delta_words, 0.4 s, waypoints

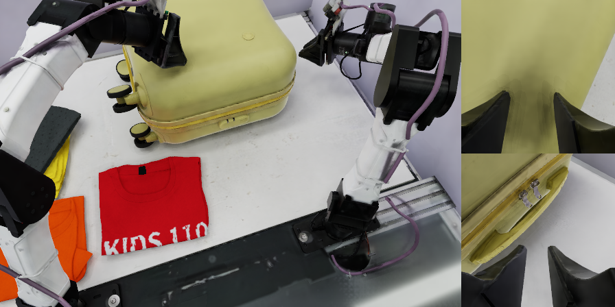R 204 590 671, -81 25 53, 54 -2 84, 22. L -122 458 511, 61 58 54, 71 -11 -69, 50. Camera 719, -1 87 49, 100 1 0

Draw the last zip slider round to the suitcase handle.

R left 18 up 18 near 25 ccw 4 tipleft 4 L up 34 near 2 tipaway 4 cw 1 tipright 1 open 1
